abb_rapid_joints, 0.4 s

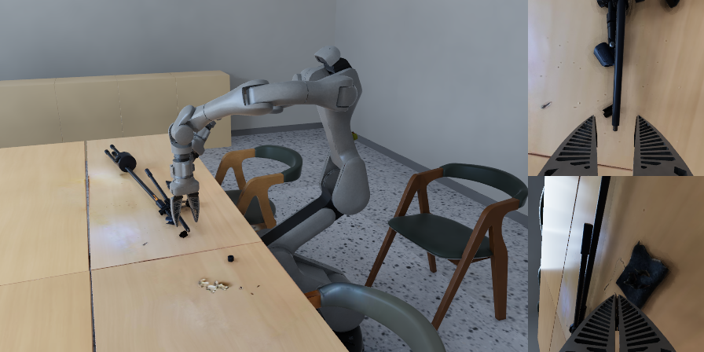R joints -60 -63 -5 -65 144 -60 -34, 420 -407 79, 54 46 -71, -54 -46 -70, 2. L joints -27 17 120 -69 -55 56 -46, 428 118 65, 0 0 -100, -95 -30 0, 66. Base. Camera 491 1762 831, -20 -92 -34, -98 21 0
T_ROB_R: MoveAbsJ [-60.0,-63.1,-4.6,-65.1,143.8,-60.0,-34.3], vmax, fine, tool0;
T_ROB_R: g_MoveTo 1.9;
T_ROB_L: MoveAbsJ [-26.8,17.2,119.7,-69.0,-55.3,55.9,-46.4], vmax, fine, tool0;
T_ROB_L: g_MoveTo 66.5;
Set_base [0.0,0.0,0.0];

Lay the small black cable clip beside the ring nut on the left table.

T_ROB_R: MoveAbsJ [-58.2,-60.8,-6.5,-61.0,136.6,-61.5,-28.3], vmax, fine, tool0;
T_ROB_R: g_MoveTo 0.0;
T_ROB_L: MoveAbsJ [-24.8,16.8,119.7,-67.5,-55.0,54.8,-45.5], vmax, fine, tool0;
T_ROB_L: g_MoveTo 66.9;
Set_base [0.0,-0.2,0.0];
